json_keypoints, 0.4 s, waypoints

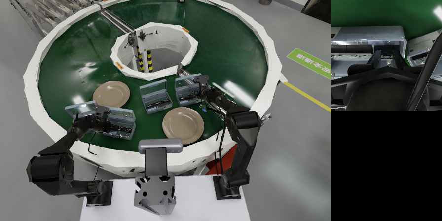R 504 -242 53, 65 6 -76, -11 99 -1, 20. L 316 281 40, 40 -11 -91, 27 96 0, 19. Camera -128 -18 877, 54 -2 -84, -6 -100 -2
{"right": {"points": [425.5, -248.8, 144.2, 505.7, -261.2, 53.6, 501.5, -221.9, 53.1]}, "left": {"points": [268.4, 294.5, 149.5, 321.6, 299.6, 40.3, 310.9, 261.9, 40.4]}}

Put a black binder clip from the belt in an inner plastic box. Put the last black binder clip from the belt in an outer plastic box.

{"right": {"points": [425.8, -250.9, 138.3, 503.6, -254.4, 46.4, 501.5, -234.5, 46.0]}, "left": {"points": [266.5, 295.8, 149.4, 316.6, 292.3, 40.0, 311.4, 273.0, 40.0]}}
